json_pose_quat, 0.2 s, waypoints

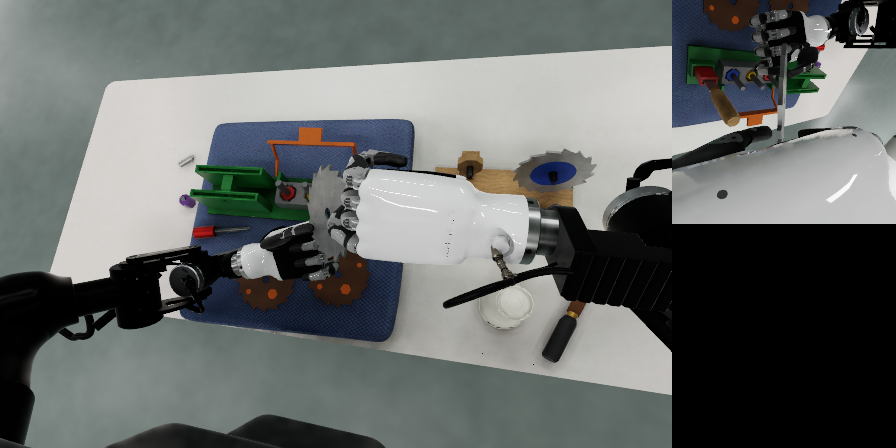R 339 -58 352, 19 63 -75, -34 76 55, 21, tips -36 126 220, -31 163 205, -40 120 159, -60 125 150, -80 130 142. L 337 7 260, 28 -48 83, 34 -76 -56, 3, tips 36 135 218, 33 155 206, 41 123 159, 61 128 151, 82 135 145. Camera 228 -136 745, 22 23 -95, 14 -97 -20
{"right": {"position": [0.339, -0.058, 0.352], "rotation": [0.149, -0.133, 0.926, 0.320], "gripper": 0.021, "thumb": [-0.036, 0.126, 0.220], "index": [-0.031, 0.163, 0.205], "middle": [-0.040, 0.120, 0.159], "ring": [-0.060, 0.125, 0.150], "little": [-0.080, 0.130, 0.142]}, "left": {"position": [0.337, 0.007, 0.260], "rotation": [0.209, -0.090, 0.279, -0.933], "gripper": 0.003, "thumb": [0.036, 0.135, 0.218], "index": [0.033, 0.155, 0.206], "middle": [0.041, 0.123, 0.159], "ring": [0.061, 0.128, 0.151], "little": [0.082, 0.135, 0.145]}}

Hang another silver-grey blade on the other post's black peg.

{"right": {"position": [0.337, -0.053, 0.343], "rotation": [0.146, -0.130, 0.925, 0.325], "gripper": 0.026, "thumb": [-0.036, 0.127, 0.219]}, "left": {"position": [0.337, 0.008, 0.260], "gripper": 0.000}}
